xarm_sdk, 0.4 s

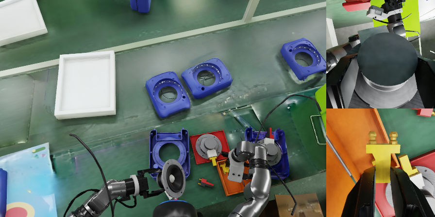R 261 -245 111, -12 10 -99, 26 96 7, 13. L 190 29 302, 18 -92 -35, 97 11 20, 52. Camera 47 34 1167, 42 -2 -91, -6 -100 0
right.set_servo_cartesian([261.0, -244.6, 111.4, 176.1, -8.3, 165.8])
right.set_gripper_position(136)
left.set_servo_cartesian([189.6, 28.9, 301.7, 149.9, 66.4, 68.5])
left.set_gripper_position(540)

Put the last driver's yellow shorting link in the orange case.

right.set_servo_cartesian([274.6, -263.7, 98.3, 182.7, 0.1, 176.6])
right.set_gripper_position(0)
left.set_servo_cartesian([189.6, 28.9, 301.8, 150.0, 66.4, 68.5])
left.set_gripper_position(110)
